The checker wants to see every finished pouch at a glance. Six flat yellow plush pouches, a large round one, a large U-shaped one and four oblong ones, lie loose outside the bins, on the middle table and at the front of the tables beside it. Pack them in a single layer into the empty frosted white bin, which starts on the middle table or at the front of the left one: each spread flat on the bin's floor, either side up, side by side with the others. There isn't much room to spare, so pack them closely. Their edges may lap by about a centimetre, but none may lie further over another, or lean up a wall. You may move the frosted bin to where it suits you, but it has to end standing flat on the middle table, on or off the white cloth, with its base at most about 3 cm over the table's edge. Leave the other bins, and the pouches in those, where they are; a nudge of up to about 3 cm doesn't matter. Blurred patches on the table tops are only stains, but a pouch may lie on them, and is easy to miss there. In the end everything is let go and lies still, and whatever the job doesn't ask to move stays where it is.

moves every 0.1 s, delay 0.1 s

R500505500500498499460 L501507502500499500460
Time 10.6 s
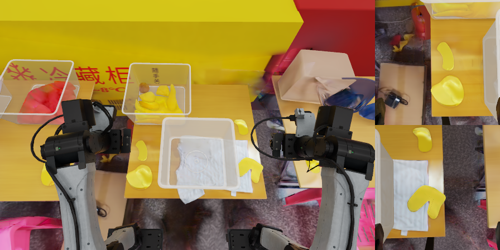C562 R584652313501589546600500498098 L446651317501588548600499499098

R500511501499495498460 L503515504499498499460
R500521502498490497460 L504525506499497498460
R499526502499486496476 L507528507499496498474
R498531502499482495488 L509530506499495497487
R498532501499479495500 L509529506500494497500
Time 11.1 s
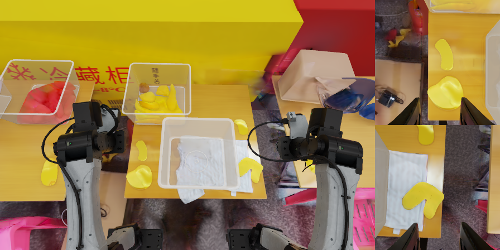C562 R584662315499591541600497508036 L447662320502590544600497501035

R497532501500478495500 L509529506499493497500
R497532502500477495500 L509529506499493497500
R496531504500476496500 L509529508497491496500
R496531506500475496500 L509530509495490496500
R495534508499473496500 L509532511494489496500
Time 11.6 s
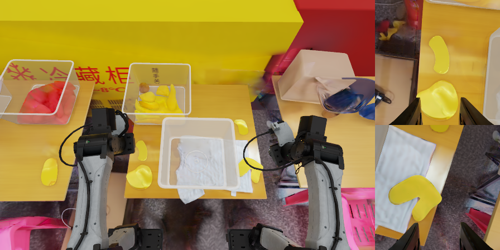C562 R584677316495593537593491535036 L450676323503591541599493509034

R495538508498472497500 L509535511492489496500
R495540507498472497500 L508536510493491497500
R495539506499471497500 L509536511495492498500
R495539504499471498500 L509536509496494498500
R495539503499471498500 L509537508496495499500
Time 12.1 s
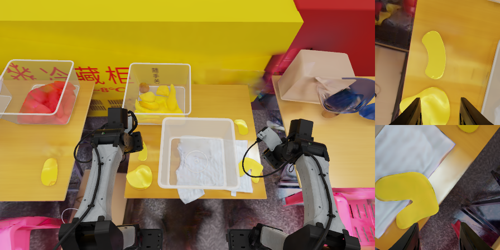C562 R583693319488594532576488564036 L454690328503594533598490520034

R496539503500472499500 L508537508496496499500
R496535502501474499500 L508534507496497500500
R496525501501480500500 L506525505497498500500
R496517500501484501500 L505520505
R497513502502488501500 L504518505499498500500
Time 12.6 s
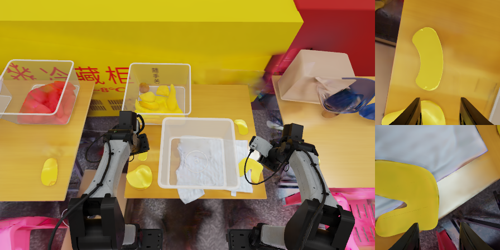C562 R582707320482595525552487585036 L456703330504596528597489523034

R497512501501491502500 L505518504
R497511500501493502500 L505517503
R498509500501494502500 L504513503
R498506500501496502500 L503509502
R498506500500497503500 L502509502
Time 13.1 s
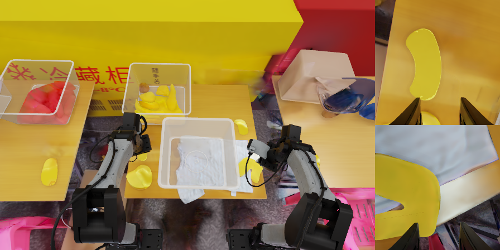C562 R582710320480595524542486590036 L457709332504596527596489525034

R498506501500497503500 L503510502499500501500
R498507501500497503500 L503511502
R498506502501497502500 L504511503
R499504501502498502500 L503508502
R498503500 L502506501
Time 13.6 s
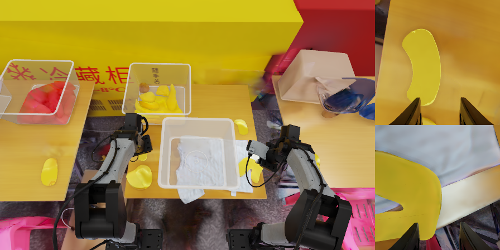C562 R582712321479595523538486591036 L458712333504596526596489524034

R498502499 L501504501
R498501500 L501503501
R498501501 L501503501
L501503501
L502502501
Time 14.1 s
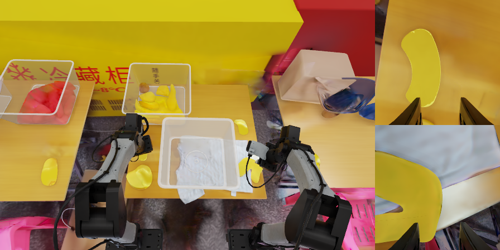C562 R581712321478595524538486592036 L458713333504596526596490525034

L501502500
hold
hold
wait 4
R501507501 L500507502
R501514502499501500500 L501515503
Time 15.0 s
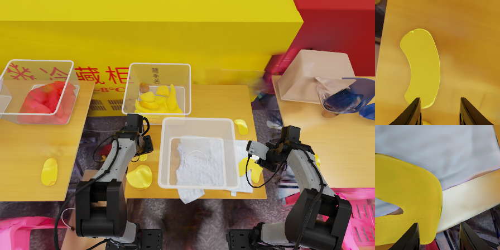C562 R581713321477594524538486591036 L458713333503596527596490525034

R498520502 L501521503
R497520502 L501522502
R495517502 L501518502
R496511501 L501512501
R495509501 L501510501
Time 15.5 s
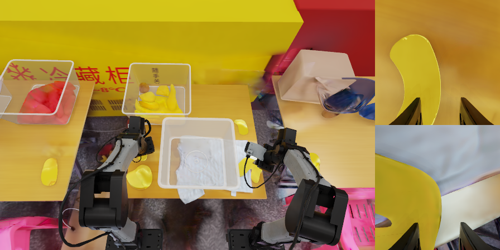C562 R581720322477594524538486591036 L458721335503596527596490525034

R495508503 L500508502
R494508502 L500509501
R494508502 L500509501
R494507502 L500508501
R495507501 L501508501
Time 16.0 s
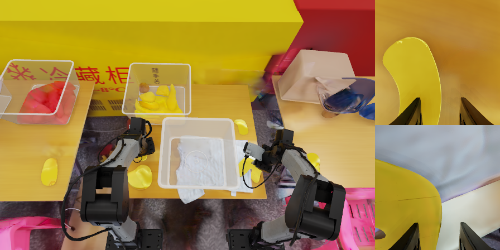C562 R581723323477594524539486591036 L459724336503596527596490525034

R495507500 L501510499
R495507499 L501510498
R495506498 L501510496497501499500
R495506498 L501510495496501499500
R495506498 L501510495496501499500
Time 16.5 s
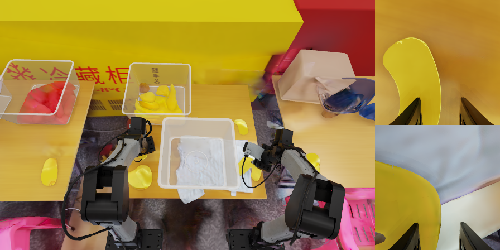C562 R581724324477594526539485591036 L458724337503596529596490525034

R495506498498500500471 L501510495496501499473
R496506497498500500471 L501510495496501499473
R497505497498501499488 L502509495497501498489
R498504495 L501508495497501499500
R498504495 L501508495496500499500
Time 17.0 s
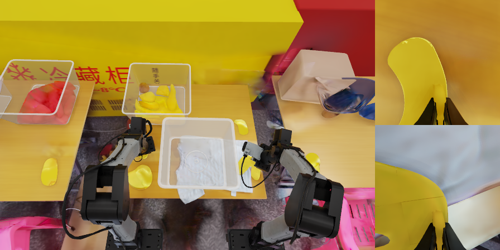C562 R580724325477594526539485591008 L458725338502596529596491525009

R498504495 L501508495497500499500
R498504495 L501508495497500499500
R498504495 L500508495497501499500
R498504495 L501508495497501499500
R498504495 L501508495496501499500
R498504495 L501508494496500499500
R498504495 L501508495497500499500
R498504495 L501508495497500499500
R498504495 L501508495497501499500
R498504495 L501508495496501499500
R498504495 L501508495497501499500
R498504495 L501508495497500499500
R498504495 L501508495496500499500
R498504495 L501508494496500499500
R498504495 L501508495497501499500
R498504495 L501508495497501499500
R499499495497501500500 L501508495497501499500
R499494495497502500500 L501508495496500499500
R502480497498506500500 L501508495496500499500
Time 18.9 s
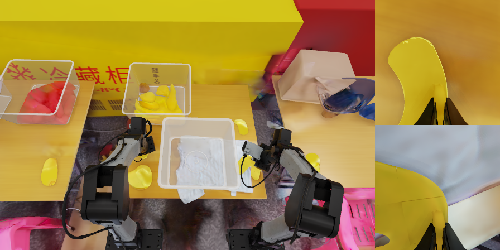C562 R580724325477594526541485590008 L458725338502596529596491525009

R504467497498510500500 L501508495497500499500
R508445504500516499500 L501508495497501499500
R512425515505520498500 L501508494497501499500
R513411522509524497500 L501508494496501499500
R510432519509518497500 L501508494496500499500
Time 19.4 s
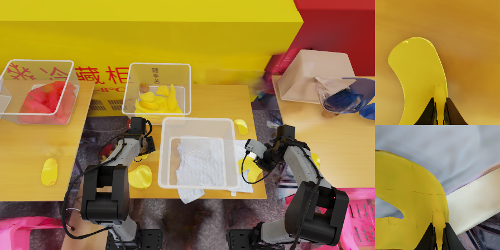C562 R580713320478596517554497584008 L458725338502596529596491525008

R508433515508519498500 L501508495497500499500
R503429509505521500500 L501508495497500499500
R500415512507525499500 L501508494496501499500
R495408514509527499500 L501508494496501499500
R490409512509528500500 L501508495497501499500
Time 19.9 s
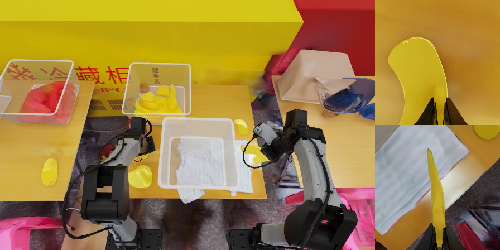C562 R580690323482596521573499568008 L458725338502596529596491525008

R481416511508528501500 L501508495497500499500
R473422511507528501500 L501508494496500499500
R467439511506525502500 L501508494497500499500
R467454511505523502500 L501508495497501499500
R469468508503520501500 L501508495497501499500
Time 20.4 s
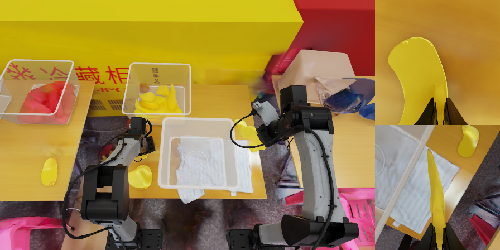C562 R567663326487595528589499546008 L458725338502596529596491525008

R470474507504517501500 L501508494497501499500
R470479506504514501500 L501508494496500499500
R470482505504512501500 L501508494496500499500
R470486505504510500500 L501508495497500499500
R470489505505509500500 L501508495497501499500
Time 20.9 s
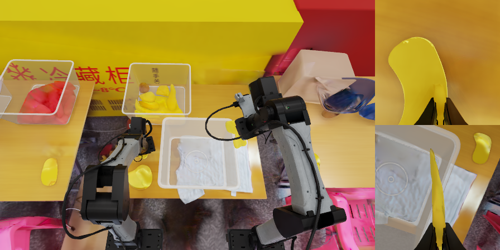C562 R550658328489596528594500534008 L458725338502596529596491525008

R471494505505509500500 L501508494497501499500
R471497506505509501500 L501508494496501499500
R473502507505508501500 L501508494496500499500
R475508506504508500500 L501508495497500499500
R478516504502507500500 L501508495497500499500
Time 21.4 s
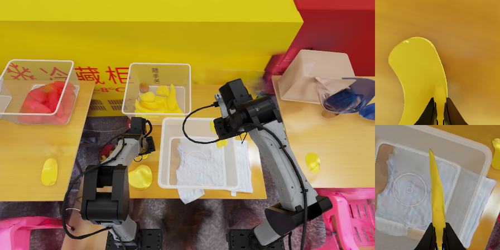C562 R535662330490595529596501529008 L458725338502596529596491525008

R480520503501507499500 L501508494496501499500
R482522502501507499500 L501508494496501499500
R483522502502506499500 L501508495497501499500
R485523502502506499500 L501508495497500499500
R486524502502506499500 L501508494496500499500
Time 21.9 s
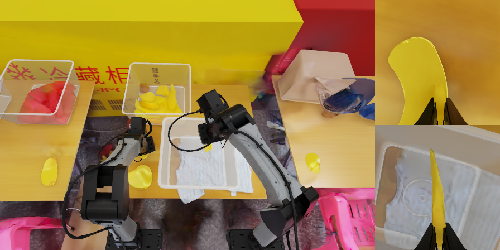C562 R524674330491596528597501525008 L458725338502596529596491525008

R487526502502505499500 L501508494497500499500
R488527502501505499500 L501508495497501499500
R491525502501505499500 L501508494496501499500
R493521503502504499500 L501508494496501499500
R495515502502503499500 L501508495497500499500
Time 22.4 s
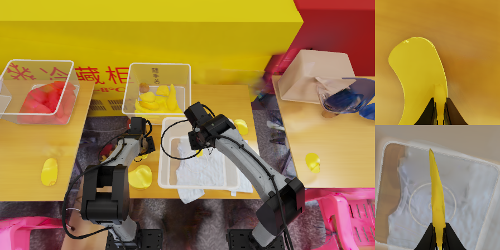C562 R517688329493596527598501521008 L458725338502596529596491525008

R498505503503503499500 L501508495497500499500
R499503503503503499500 L501508494496500499500
R499502504503502499500 L501508494496501499500
R499504504503502499500 L501508495497501499500
R499503504503502499500 L501508495497501499500
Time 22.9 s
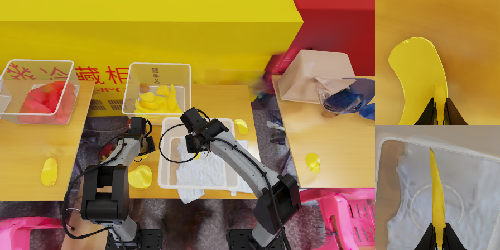C562 R515694329494596526598501520008 L458725338502596529596491525008

R499502504503502499500 L501508494496500499500
R500500504503501499500 L501508494496500499500
R500500504503501499500 L501508495497500499500
R500501504503501499500 L501508495497501499500
R500498504503501499500 L501508494496501499500
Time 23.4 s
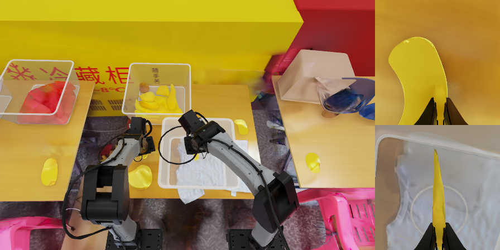C562 R514698329494596526598501519008 L458725338502596529596491525008

R501496504503501499500 L501508494496501499500
R501494505504501499500 L501508495497500499500
R502493505504501499500 L501508495497500499500
R502493504503501499500 L500508494496500499500
R502493504503501499500 L501508494496501499500
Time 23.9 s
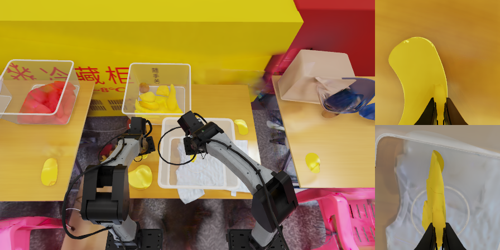C562 R514699329495597526598500519008 L458725338502596529596491525008

R501493504503501500500 L501508495497501499500
R500493504 L501508495497501499500
R500493503 L500508494496500499500
R499493502 L500508494496500499500
R499493502 L501508495497500499500
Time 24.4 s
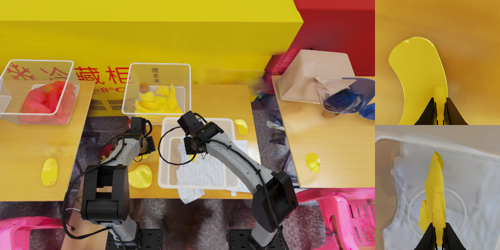C562 R514699329496596527598499518008 L458725338502596529596491525008

R499494502 L501508495497501499500
R499494502 L501508494496501499500
R499494502 L500508494496501499500
R499494502 L500508495497500499500
R499494502 L501508495497500499500
R499494501 L501508494496500499500
R499495501 L500508494496501499500
R499496501 L501508495497501499500
R499497500 L501508495497501499500
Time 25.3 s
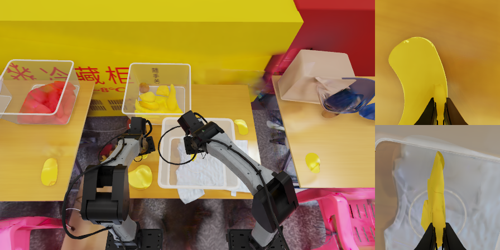C562 R514698330496596528598499518008 L458725338502596529596491525008

L501508494496500499500
L501508494496500499500
L501508495497500499500
L501508495497501499500
L501508494496501499500
R503498500 L500508494496501499500
R506495501 L501508495497500499500
R512494502500500496500 L501508495497500499500
